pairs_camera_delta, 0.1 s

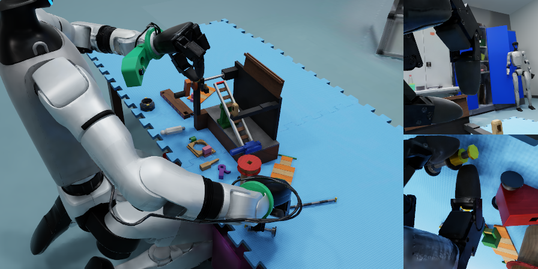R 107 182 795, 13 86 49, 22 -50 84, 15, tips 7 75 124, 4 99 117, -42 46 51. L -4 -126 847, 62 77 16, -45 17 88, 14, tips -4 -78 126, -4 -98 121, -46 -48 60. Camera 655, 0 -79 -62

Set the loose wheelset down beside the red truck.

R: position x=+4 y=-1 z=+3 rotation rx=+0.3 ry=+1.7 rz=-1.3 grip=-15 index index_x=+0 index_y=+0 index_z=+0 middle middle_x=+0 middle_y=+0 middle_z=+0 | L: position x=+0 y=+0 z=+0 grip=+6 thumb thumb_x=+0 thumb_y=+0 thumb_z=+0
